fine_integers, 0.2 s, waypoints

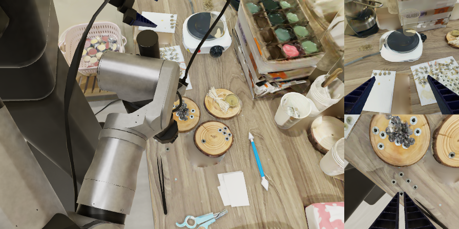R 208 -142 36, 9 10 -99, 71 -70 -1, 11. L 248 219 113, 82 -13 -56, -17 -99 -2, 103. Camera 201 -418 682, 7 46 -88, 99 -15 0
20791,-14157,3569,-28400,-11807,-1959,1061,24767,21867,11282,27158,-2409,14344,10340

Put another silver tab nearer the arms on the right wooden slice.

24955,-14124,4080,-28450,-11759,-2067,588,24767,21867,11282,27158,-2409,14344,10340
